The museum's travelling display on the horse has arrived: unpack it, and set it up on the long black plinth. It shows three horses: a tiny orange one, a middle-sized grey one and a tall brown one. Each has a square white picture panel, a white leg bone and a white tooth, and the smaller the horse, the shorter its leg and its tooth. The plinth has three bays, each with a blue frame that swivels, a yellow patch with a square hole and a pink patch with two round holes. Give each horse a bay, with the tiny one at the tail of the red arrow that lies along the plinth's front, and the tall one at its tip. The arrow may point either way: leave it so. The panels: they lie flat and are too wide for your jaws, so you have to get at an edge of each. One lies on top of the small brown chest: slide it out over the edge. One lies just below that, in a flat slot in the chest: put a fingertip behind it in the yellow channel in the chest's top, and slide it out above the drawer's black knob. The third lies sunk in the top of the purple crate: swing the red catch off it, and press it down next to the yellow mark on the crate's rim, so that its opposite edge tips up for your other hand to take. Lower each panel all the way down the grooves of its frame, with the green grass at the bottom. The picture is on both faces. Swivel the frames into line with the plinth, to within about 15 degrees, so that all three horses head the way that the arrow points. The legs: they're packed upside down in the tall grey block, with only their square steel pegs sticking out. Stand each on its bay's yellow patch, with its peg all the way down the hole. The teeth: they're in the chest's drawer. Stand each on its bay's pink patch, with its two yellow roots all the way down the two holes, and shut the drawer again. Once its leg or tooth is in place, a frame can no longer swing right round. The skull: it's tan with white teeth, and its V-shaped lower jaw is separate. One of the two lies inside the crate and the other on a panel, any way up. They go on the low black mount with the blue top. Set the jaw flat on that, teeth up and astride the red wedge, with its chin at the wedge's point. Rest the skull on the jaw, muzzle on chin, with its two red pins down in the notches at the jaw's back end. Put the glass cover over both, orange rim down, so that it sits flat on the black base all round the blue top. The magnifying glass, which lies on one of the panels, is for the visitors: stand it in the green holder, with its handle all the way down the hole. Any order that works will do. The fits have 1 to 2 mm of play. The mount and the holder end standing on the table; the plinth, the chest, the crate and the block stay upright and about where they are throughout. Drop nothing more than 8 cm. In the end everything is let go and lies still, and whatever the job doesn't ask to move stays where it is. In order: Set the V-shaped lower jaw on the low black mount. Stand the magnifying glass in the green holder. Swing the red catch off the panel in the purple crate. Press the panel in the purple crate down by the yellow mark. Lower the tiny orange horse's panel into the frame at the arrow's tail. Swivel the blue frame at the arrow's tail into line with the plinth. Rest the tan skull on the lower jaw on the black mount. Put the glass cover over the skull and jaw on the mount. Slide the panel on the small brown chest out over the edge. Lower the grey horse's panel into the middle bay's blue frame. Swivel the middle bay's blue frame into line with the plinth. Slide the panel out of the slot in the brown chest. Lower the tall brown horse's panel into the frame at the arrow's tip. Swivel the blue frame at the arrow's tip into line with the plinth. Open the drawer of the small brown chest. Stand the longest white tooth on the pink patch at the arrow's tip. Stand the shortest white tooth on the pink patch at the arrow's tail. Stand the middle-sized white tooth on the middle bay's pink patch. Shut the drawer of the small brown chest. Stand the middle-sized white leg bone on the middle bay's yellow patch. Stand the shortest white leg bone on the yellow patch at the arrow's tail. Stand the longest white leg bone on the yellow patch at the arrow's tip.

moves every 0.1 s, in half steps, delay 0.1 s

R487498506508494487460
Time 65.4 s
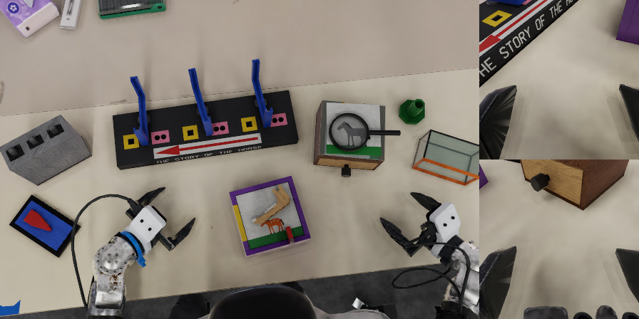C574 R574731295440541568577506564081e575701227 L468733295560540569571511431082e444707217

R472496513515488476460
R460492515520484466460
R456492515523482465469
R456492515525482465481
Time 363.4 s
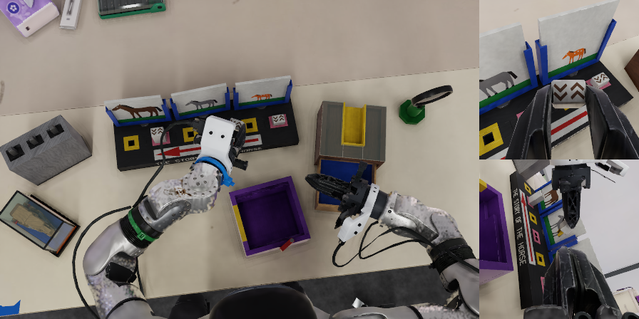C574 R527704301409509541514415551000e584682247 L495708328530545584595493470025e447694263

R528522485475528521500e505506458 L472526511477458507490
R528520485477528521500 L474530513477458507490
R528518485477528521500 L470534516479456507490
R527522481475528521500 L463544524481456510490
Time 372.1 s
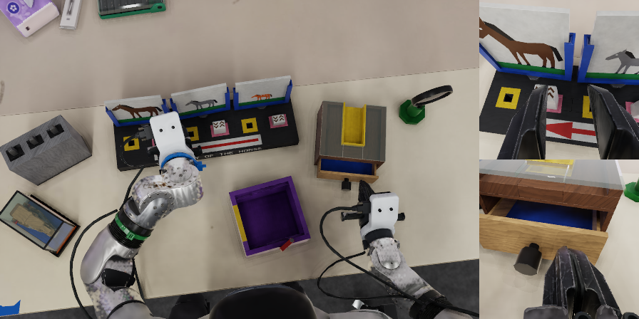C574 R558730308489535593599498512000e583688233 L461711327473556578595503531031e444695260

R510496535 L424482482512488501500
R508496531 L424480482514488502500
R507496521 L421476484514486502500
R506494513 L420474482516486502500
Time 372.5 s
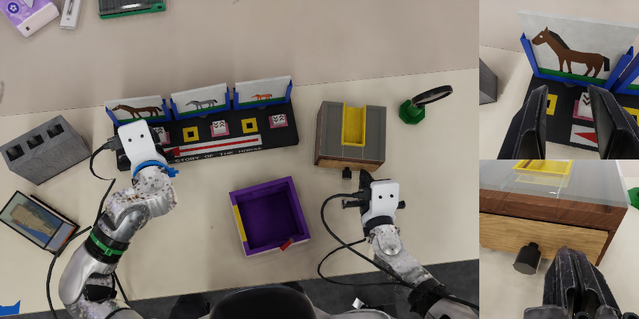C574 R558731313489536593599498512000e583690236 L449709324467551580593502537031e437694252

R505492509 L420476482514486504500
R503490510 L418474482516486504500
R503490510 L418474482513486506500
R503490508 L422474480513486506500
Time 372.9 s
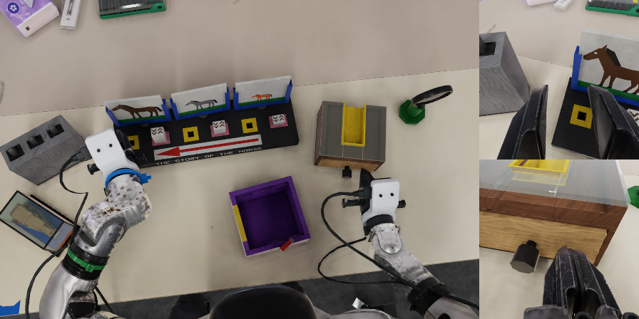C574 R559731313490536593599498512000e583690236 L435706320460544580590501544031e431692245

R503490506 L445480487510490503500
R501490506 L453482488510490503500
R501492506 L455484488508492503500
R501494504 L453488486508492503500
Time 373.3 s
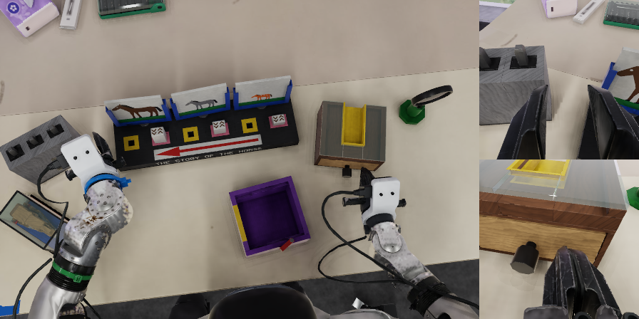C574 R559731314490536593599498512000e583690236 L427703318455539580588500548031e429690240

R501494504 L459486489506492503500
R500496504 L465490490506492503500
R500496502 L467490492504492502500
L469494490502494502500
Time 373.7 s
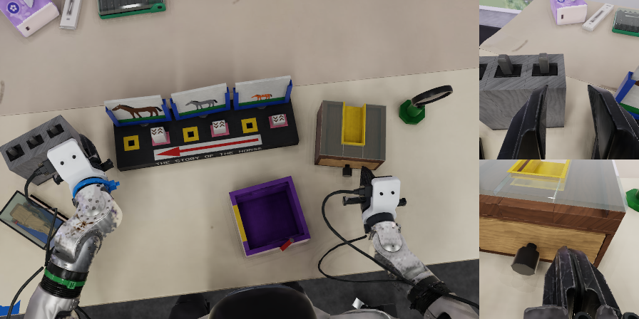C574 R559730314490535593599498512000e583690237 L422702316453536581586499550031e428689237

L469492490501494504500
L471496490501494504500
L473494493502494502500
L477496493502494502500
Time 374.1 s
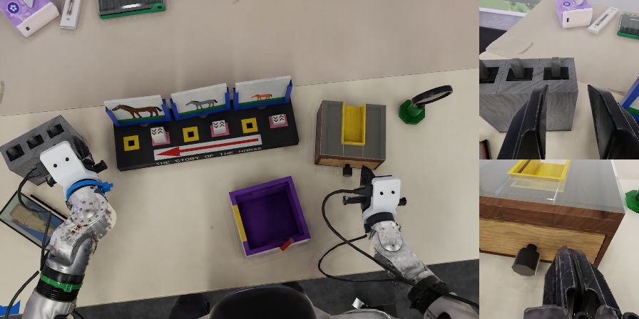C574 R559730314490535593599498512000e583690237 L419701316452535580586500552031e427688235

L481496494
L485500494
L487500494
L487500494
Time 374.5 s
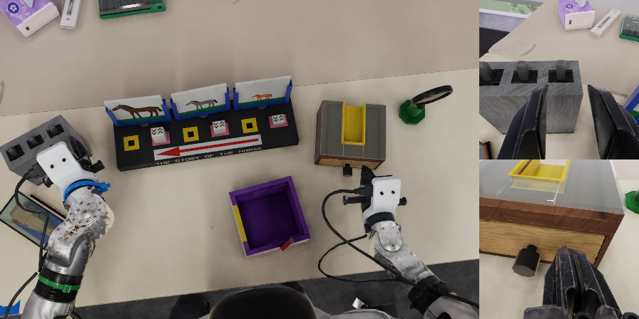C574 R559730314490535593599498511000e583690237 L418701315451534580585500552031e427688235

L487500494
L488498497
L494500499
hold
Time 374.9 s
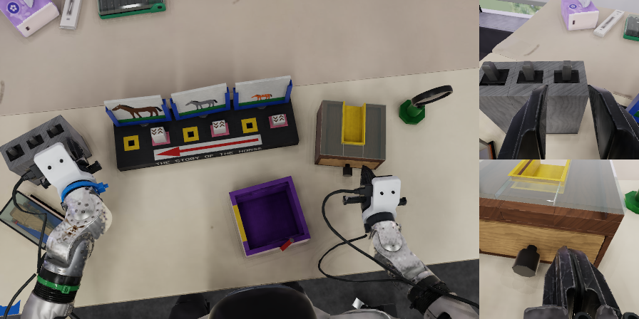C574 R559730314490535593599498511000e583690237 L417701315450534580585500553031e427688235

hold
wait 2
R498502482 L492506515
R496502465 L487512527
R495502461 L482518530
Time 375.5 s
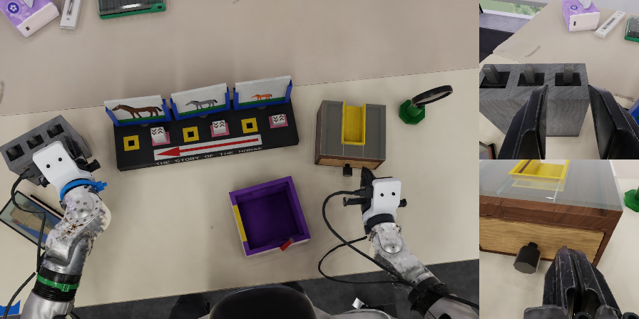C574 R559730312490535593599498511000e583690236 L416701316449533580584500554031e427688235

R494498471 L487518523
R496498485 L488514519
R497498494 L492510517
L492510515
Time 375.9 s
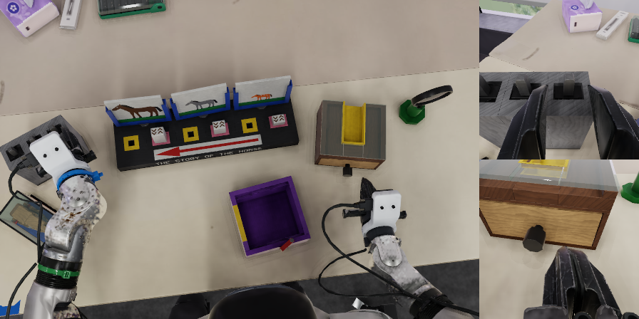C574 R559730308490535593599498511000e584688233 L413703320449534579584500554031e428689239

L492508515
R500504498 L492506515
R500504498 L494506515
R500504498 L497506512
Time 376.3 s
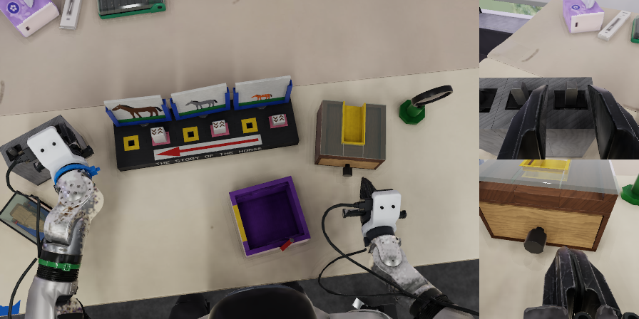C574 R558730308490534593599498511000e584688233 L411704323449534579584501554031e429689241

R500504498 L499502506
R500504498 L501500504
R500504498 L504498502500502498469
R500504498 L504498502500502498469
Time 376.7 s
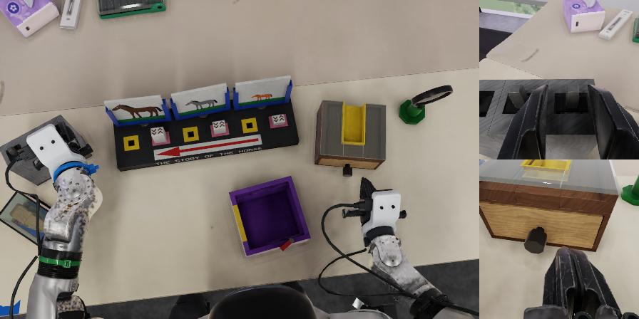C574 R558730308490534593599498511000e584688233 L411705323449534579584501554025e429689242

L506498503502502498483
L502498502500500500492
L502498502500500500492
L502500500500500500492
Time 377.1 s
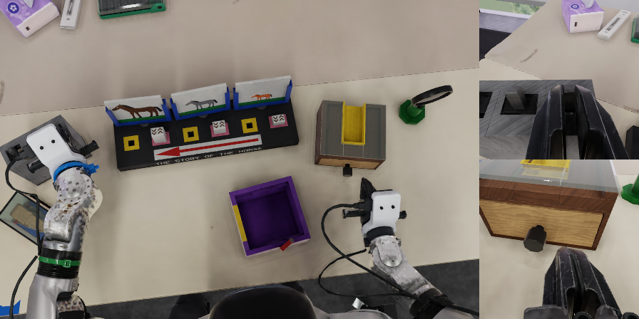C574 R559730308490535593599498511000e584688233 L411705324450534579585500553009e429689242

hold
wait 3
R500498498 L500474500
R501498494 L502446500
R476470495505492507500 L500424500
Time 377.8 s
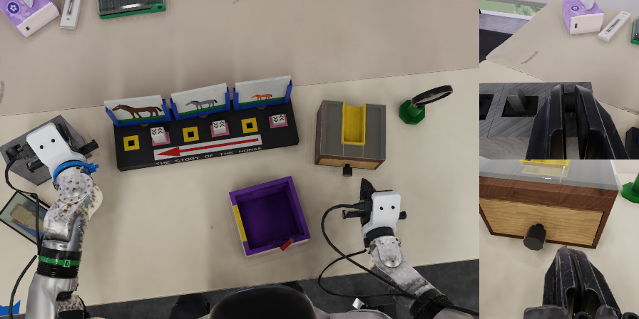C574 R559730307490536593599498511000e584688233 L411703324449534579584501554009e429688242

R449440502514482514500 L500420500
R429430507512470518536 L500424498
R422440508506466519536 L500428498
R443460507500474514526 L500450498
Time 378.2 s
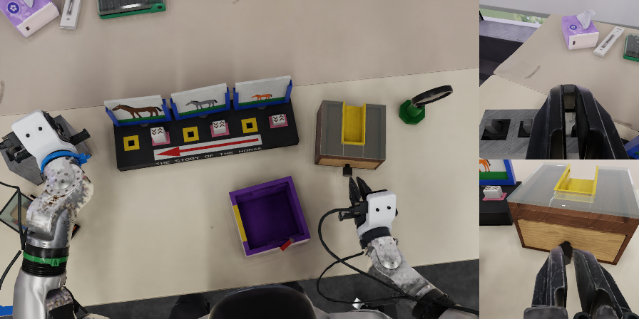C574 R551723307477530593597503523019e585685233 L411689324449533580585501553009e427682244

R442464509496472514507 L498450498
R436464512492468513500 L494442497
R450470512495476511500 L494450497
R450476512491474511500 L494452497
